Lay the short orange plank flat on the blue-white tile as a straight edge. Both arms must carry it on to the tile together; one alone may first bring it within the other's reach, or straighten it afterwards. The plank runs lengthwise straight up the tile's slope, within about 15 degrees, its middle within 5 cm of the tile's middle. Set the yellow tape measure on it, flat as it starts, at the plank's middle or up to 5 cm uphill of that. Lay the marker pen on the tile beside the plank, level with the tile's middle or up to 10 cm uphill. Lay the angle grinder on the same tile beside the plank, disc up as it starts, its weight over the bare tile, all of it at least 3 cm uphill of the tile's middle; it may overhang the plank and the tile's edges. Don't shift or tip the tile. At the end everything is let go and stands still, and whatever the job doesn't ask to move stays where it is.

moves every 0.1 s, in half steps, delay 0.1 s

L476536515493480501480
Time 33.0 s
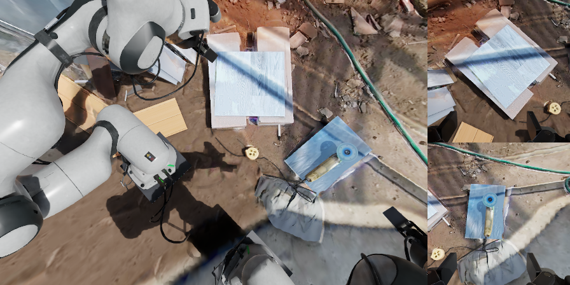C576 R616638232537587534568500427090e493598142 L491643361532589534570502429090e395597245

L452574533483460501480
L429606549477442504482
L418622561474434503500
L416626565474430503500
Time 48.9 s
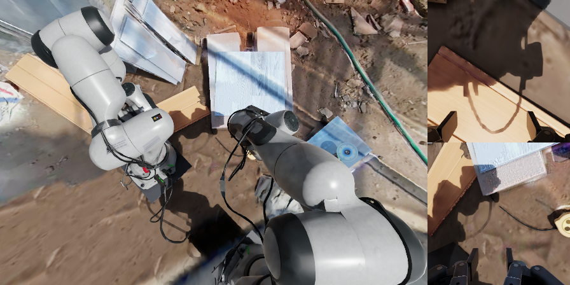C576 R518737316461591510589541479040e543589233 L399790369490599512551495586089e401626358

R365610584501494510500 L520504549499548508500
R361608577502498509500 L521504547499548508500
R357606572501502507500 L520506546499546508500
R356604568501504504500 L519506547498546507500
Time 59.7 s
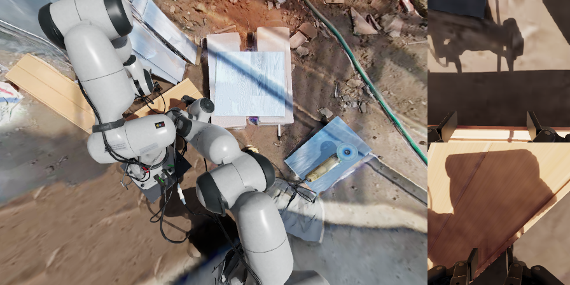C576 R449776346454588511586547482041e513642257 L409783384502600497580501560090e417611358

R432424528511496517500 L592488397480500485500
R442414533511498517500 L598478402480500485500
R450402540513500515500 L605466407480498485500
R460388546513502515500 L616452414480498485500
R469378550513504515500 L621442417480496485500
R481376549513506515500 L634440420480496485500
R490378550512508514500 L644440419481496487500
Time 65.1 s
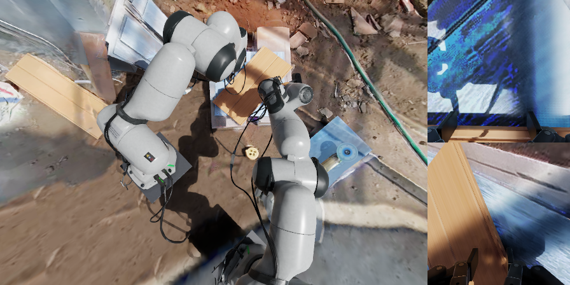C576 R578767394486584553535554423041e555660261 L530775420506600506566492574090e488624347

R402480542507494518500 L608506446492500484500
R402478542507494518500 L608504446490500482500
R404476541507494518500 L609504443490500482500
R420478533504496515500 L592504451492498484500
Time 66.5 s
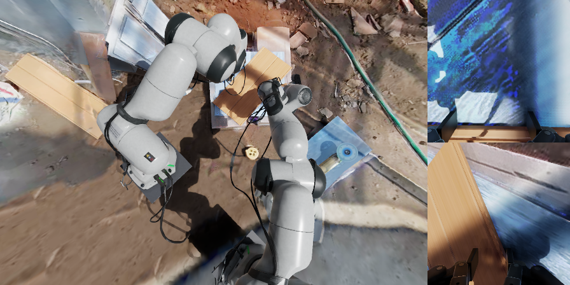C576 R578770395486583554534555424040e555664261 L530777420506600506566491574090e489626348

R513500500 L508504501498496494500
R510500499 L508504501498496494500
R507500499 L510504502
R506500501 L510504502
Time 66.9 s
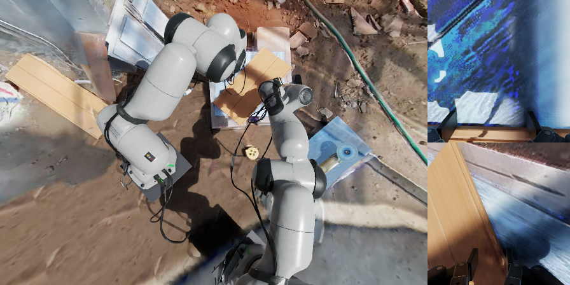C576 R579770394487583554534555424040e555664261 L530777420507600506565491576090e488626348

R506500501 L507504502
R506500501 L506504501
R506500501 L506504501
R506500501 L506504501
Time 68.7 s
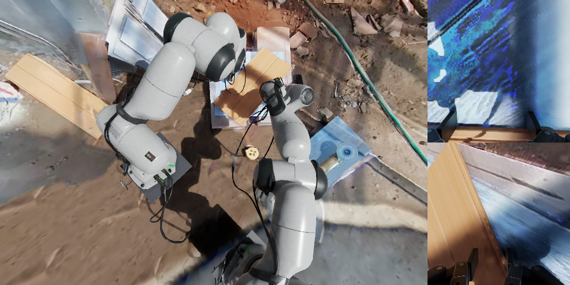C576 R581769394486583554534555424040e557662261 L530777421508600506564491577090e487625349

R528428456 L464400504500506500500
R528406440 L456356485500508500500
R525396424 L460354442500528503500
R522392408 L464370407499550506500
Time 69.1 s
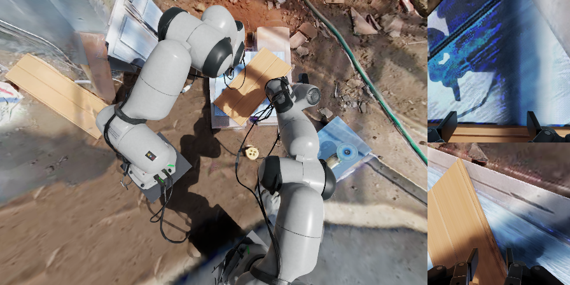C576 R587761392487583555534556424040e560652260 L529765425510599507565487575090e484618347

R525408390493496498500 L474414381499566508500
R530426376489496496500 L484452372501574510500
R537450367485496492500 L493480373501578510500
R544468362484496490500 L496492383504578507500
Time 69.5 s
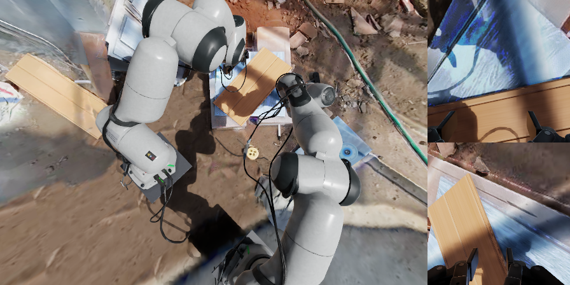C576 R593750382487584552536553423040e564635258 L529755410510599503586489550090e481605341

R548482361484494487500 L498494392505580506500
R554490361484494487500 L499490396505580506500
R556494362483494486500 L499486399505580506500
R558492363483492486500 L498482400507578505500
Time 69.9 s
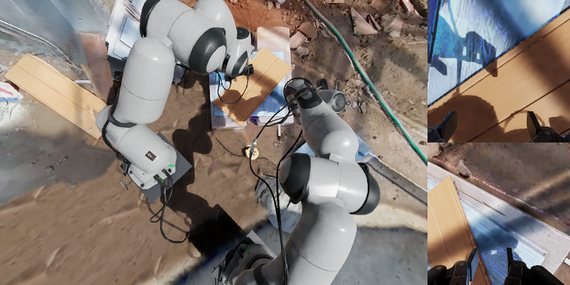C576 R601750368490588546541545421040e565625255 L533757395509600500599491514090e480602339

R557490366483492486500 L498480400507578505500
R556488367483490486500 L498482400507580505500
R556488367483490486500 L498482400507580505500
R555486366483490486500 L499482399507580505500
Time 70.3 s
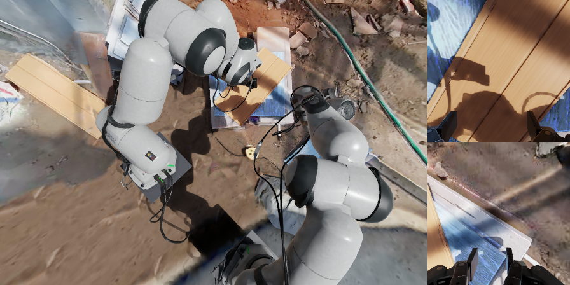C576 R611752354495592539546536419040e567619252 L537758382508600499597492476090e481600336

R555486366483492486500 L499484399507580505500
R555486366483492486500e509434461 L499484399507580505500
R555484366483490486500e509438461 L500484401507580505500
R556484367483492486500 L499484402507580505500
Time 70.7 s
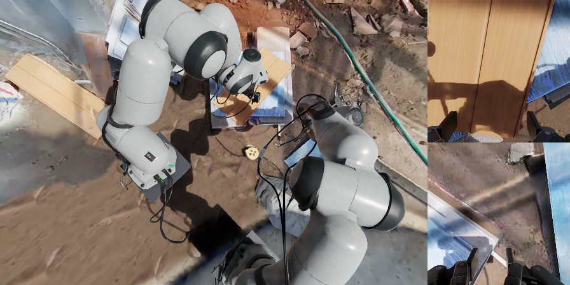C576 R620753339500595531552526419040e568615250 L540758368506600497581494441090e482599333

R556482367486492486500 L499484402508580504500
R556482367486492486500 L500484403508580504500
R554482369486490486500 L499484402508580504500
R554482369484492484500 L500484403505580503500
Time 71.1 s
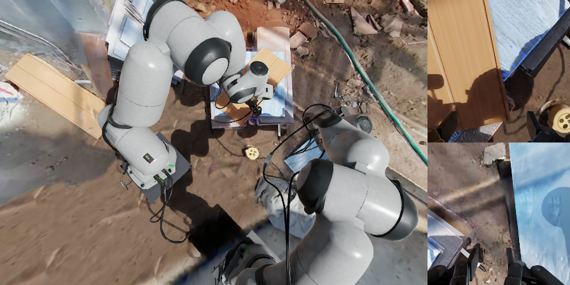C576 R628754327504597525555518419040e570612247 L544759356504600498557496418090e484598330

R553482370484492484500 L499484405505580503500
R551482371486492486500 L500484406505582503500
R550486372487492487500 L501498392507578505500
R551488374487492487500 L504510377507576505500
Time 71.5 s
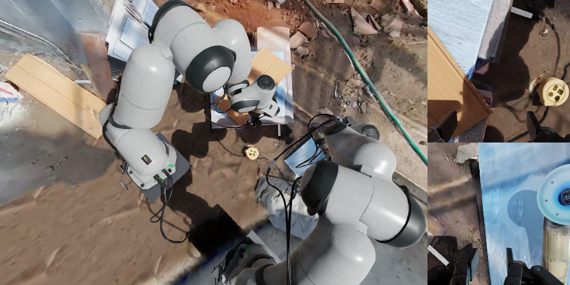C576 R638756310511598516560507420040e572610245 L548759340502600498517498401090e488598325

R552496375489494491500 L507536359505560503500
R551502377492494494500 L509560352504544502500
R551512380496496495500 L510586353504526502500
R552520384 L510602359504514502500
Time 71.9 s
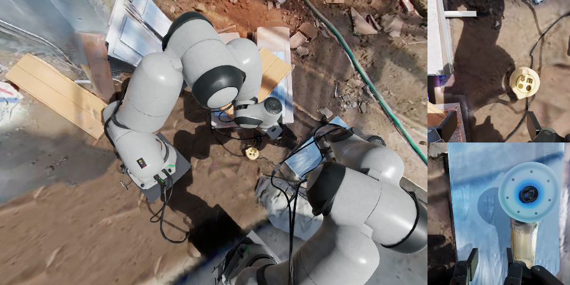C576 R647759296514598512562501421040e575610243 L551765317500600498492498400090e495601316

R533514412 L507578408504508502500
R515506440 L507548458506504501500
R500498466 L503520500506502498500e516516476
R490492479 L501500523506500498500
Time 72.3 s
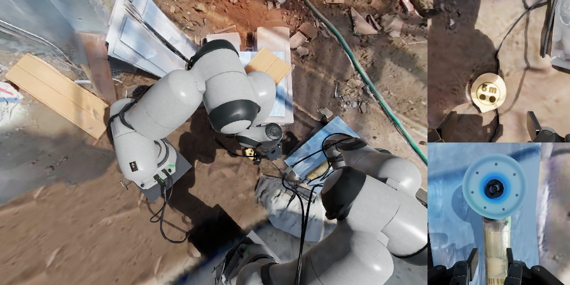C576 R652761288513598512562501421040e581611240 L553775303499600498490498401090e504608308

R490492482 L496492524
R494490477 L494492515
R498490473 L494492508
R500490472 L491492505
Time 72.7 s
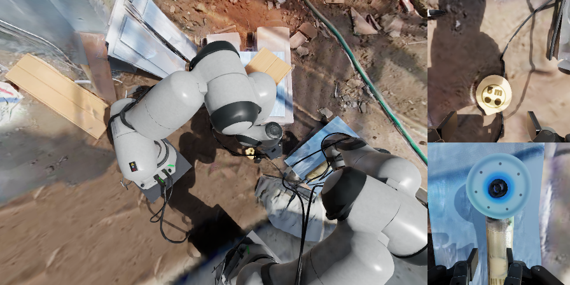C576 R651761289513598512562502422040e581611240 L553775305499600499491499400090e505609308

R498490473 L493492504
R498490473 L491492502
R498490473 L493492501
R498490473 L493492501
R498490473 L493492501
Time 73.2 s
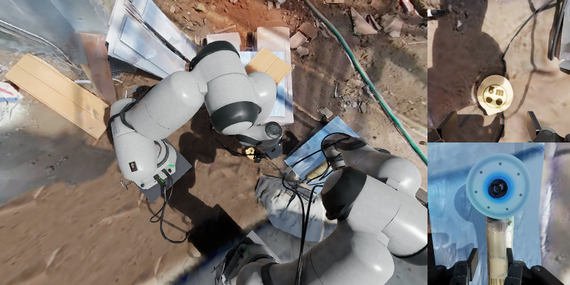C576 R651761289513598513562502422040e581611240 L553775306500600499491499400090e505609308

R497490474 L493492501
R495490478 L493492501
R496486485 L492492499
R495484494 L492492499
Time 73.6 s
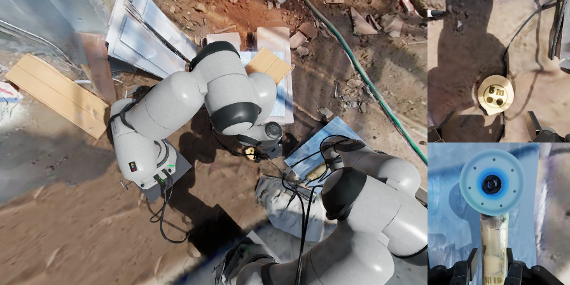C576 R652762286515598512563500422040e581610240 L553775306500600500489500401090e505609308

R496484498 L492492499
R496486501 L490494498
R496488501 L490494498
R496490501 L490494498
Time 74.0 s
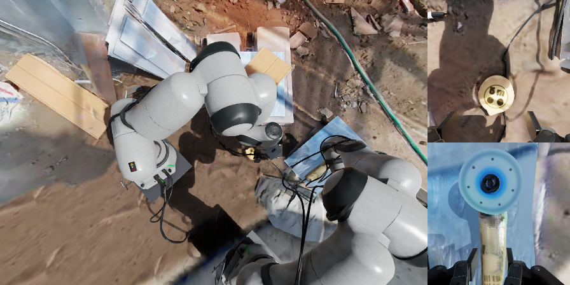C576 R652761285515598512563500422040e581610240 L554775306500600500489500401090e505608307

R496490501 L490494498
R496490501 L490494498
R496490501 L492494499
R496492501 L494496499
R496496498 L497498500
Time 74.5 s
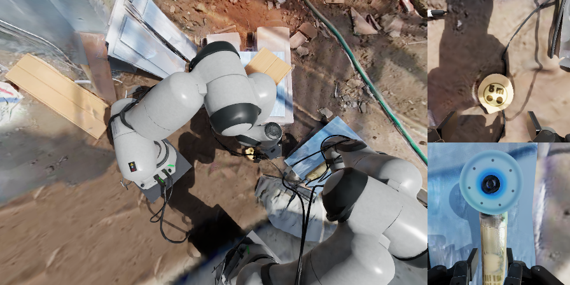C576 R652761286515598512562500422040e581609239 L553775306500600500489500401090e505608307

hold
R499502498498500501540 L502524499
R500502500498500501540 L503550500
R505526506498498501540 L504570499
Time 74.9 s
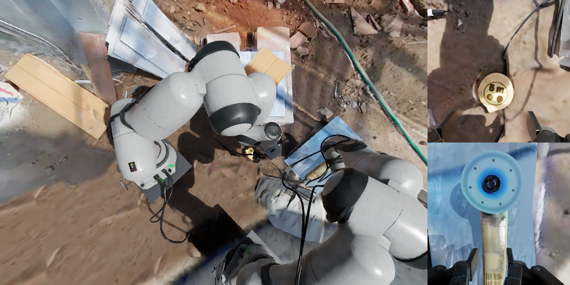C576 R651760285515598512562500422053e580609239 L552775306500600501490501401090e505609307

R509548511498498501537 L507588496
R513576515498498501524 L513592497
R518602519498498501511 L518590500
R526622525 L520584502
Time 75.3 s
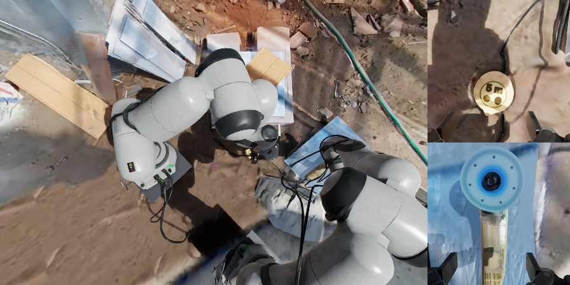C576 R650762285515598511563500422089e581611240 L550782305499600500490500401090e508614306

R534632529 L521580503
R539636528 L521576503
R540634529 L520576502
R533604527 L518560503
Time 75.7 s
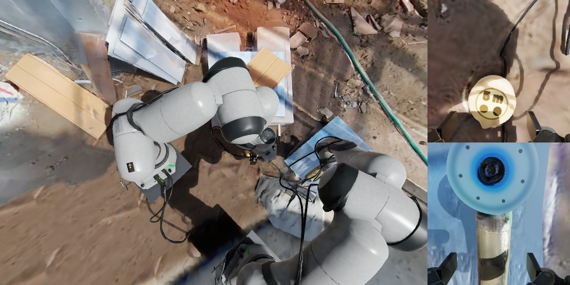C576 R652776286514599510564499423090e585621244 L551790305499600500489500401090e512621306

R528572524 L517546502
R522546520506502498500 L517534502
R517528520507502499500 L515526503
R514522517506502501500 L514522501
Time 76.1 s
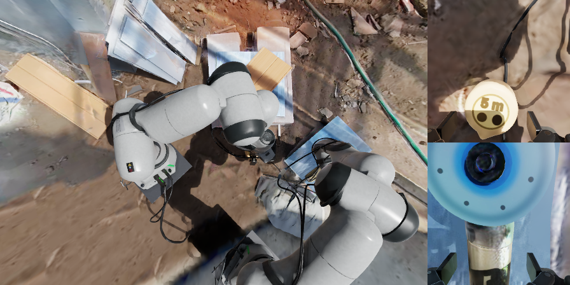C576 R654784288515598510564498423090e587630246 L551794305499600500489500401090e513625306

R513522513 L511524501
R511522509 L511524501
R508524509 L511524501
R508524509 L511524501
